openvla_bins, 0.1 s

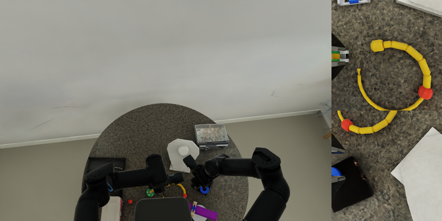R 173 403 1282, -1 48 88, 84 -47 27, 35. L -46 429 1285, -5 49 87, 22 86 -47, 17. Camera 1388, 1 -48 -88

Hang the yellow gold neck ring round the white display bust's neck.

128 128 128 128 128 128 83 127 128 128 128 129 128 58
